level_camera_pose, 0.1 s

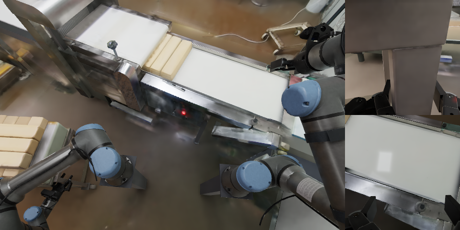R 440 493 451, 4 87 49, 100 1 -10, 88. L -732 1285 162, 22 24 94, 97 0 -23, 53. Camera 920, 2 89 46, 100 -2 0
R610623363504587549600501490088 L317821291522524594597500477053

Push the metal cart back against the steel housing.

L320821292522524595597500478053
